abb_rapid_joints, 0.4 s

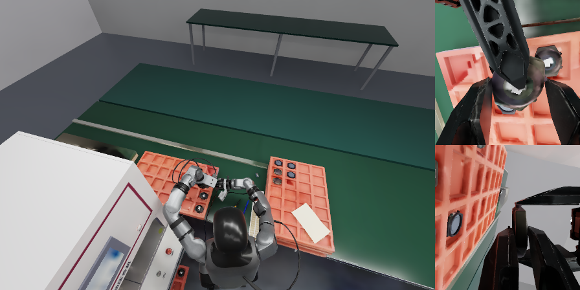R joints -74 -23 42 49 -61 -56 -18, 348 87 166, 14 98 -14, -20 16 97, 12. L joints -119 57 -106 20 -34 -1 -68, 350 99 172, 12 -28 -95, -86 45 -24, 45. Camera -128 67 1104, 63 -4 -78, -6 -100 0
T_ROB_R: MoveAbsJ [-73.7,-23.1,42.4,48.7,-61.2,-56.0,-18.5], vmax, fine, tool0;
T_ROB_R: g_MoveTo 12.2;
T_ROB_L: MoveAbsJ [-118.7,56.9,-105.7,19.7,-34.3,-0.7,-68.4], vmax, fine, tool0;
T_ROB_L: g_MoveTo 44.8;

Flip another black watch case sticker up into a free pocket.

T_ROB_R: MoveAbsJ [-73.6,-23.3,42.0,48.0,-60.5,-56.1,-16.9], vmax, fine, tool0;
T_ROB_R: g_MoveTo 34.0;
T_ROB_L: MoveAbsJ [-118.7,56.8,-105.7,20.2,-34.3,-1.1,-68.6], vmax, fine, tool0;
T_ROB_L: g_MoveTo 32.6;
